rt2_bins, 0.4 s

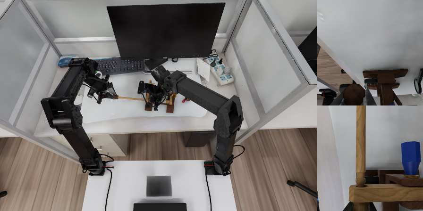R 310 38 105, 11 50 -86, 99 -12 6, 16. L 332 229 105, -6 -49 -87, 99 -12 0, 20. Camera -140 -10 833, 50 1 -87, 0 -100 -1

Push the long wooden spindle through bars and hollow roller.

0 128 128 128 128 128 128 252 128 127 127 127 130 128 235
